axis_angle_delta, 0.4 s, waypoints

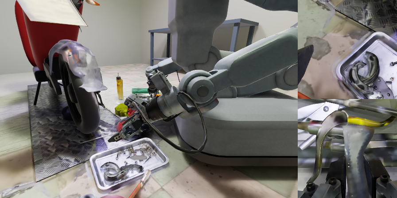R 142 -531 53, -8 -51 -86, -100 9 4, 21. L 301 330 227, 79 -21 -57, -26 -97 0, 101. Camera 196 767 497, -1 -94 -33, -100 1 0

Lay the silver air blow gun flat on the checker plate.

right position: 3.1 2.3 3.7; rotation: 0.28 -0.05 0.96 4.1; gripper: 0.0
